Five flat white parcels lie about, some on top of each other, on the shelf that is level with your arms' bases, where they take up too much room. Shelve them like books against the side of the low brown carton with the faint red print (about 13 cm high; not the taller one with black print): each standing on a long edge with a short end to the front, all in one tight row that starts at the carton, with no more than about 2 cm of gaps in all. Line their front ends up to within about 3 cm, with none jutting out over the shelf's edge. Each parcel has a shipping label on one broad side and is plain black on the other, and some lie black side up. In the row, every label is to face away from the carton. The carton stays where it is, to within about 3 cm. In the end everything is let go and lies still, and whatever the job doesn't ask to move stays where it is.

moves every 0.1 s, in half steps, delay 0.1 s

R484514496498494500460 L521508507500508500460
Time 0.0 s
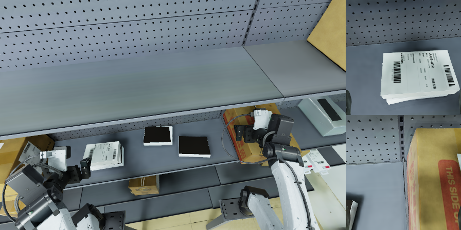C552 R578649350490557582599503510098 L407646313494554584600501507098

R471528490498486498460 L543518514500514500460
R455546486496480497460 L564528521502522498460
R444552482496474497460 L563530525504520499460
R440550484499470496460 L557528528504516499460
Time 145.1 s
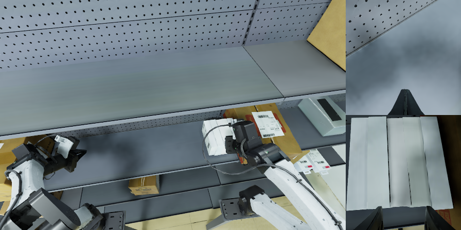C552 R563660339501575567600495504039 L402664330540562567586499450000

R467508502498488514500
R467506504498488514500
R467506504498488512500
R471504506500490512500
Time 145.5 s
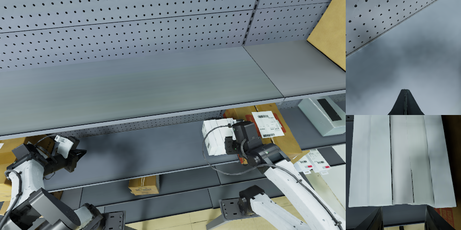C552 R562661338499576565600496506039 L402664330540562567586499450000

R477502507501492508500
R485498506503496506500
R491496505
R496496503
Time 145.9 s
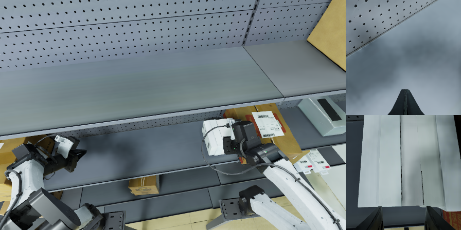C552 R560661339494576565600500509039 L402664330540562567586499450000

hold
hold
hold
hold
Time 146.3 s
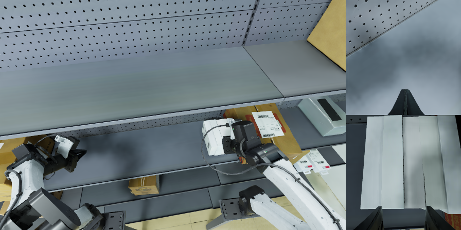C552 R559661339493575566600500510039 L402664330540562567586499450000

hold
hold
hold
hold
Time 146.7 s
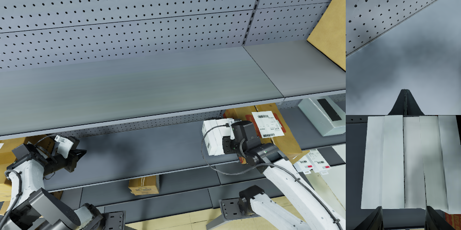C552 R559661339493575566599500510039 L402664330540562567586499450000

hold
hold
hold
hold
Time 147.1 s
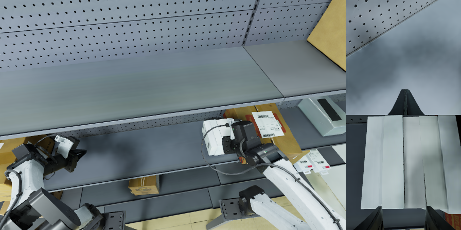C552 R559661339493575566600500510039 L402664330540562567586499450000

hold
hold
hold
hold
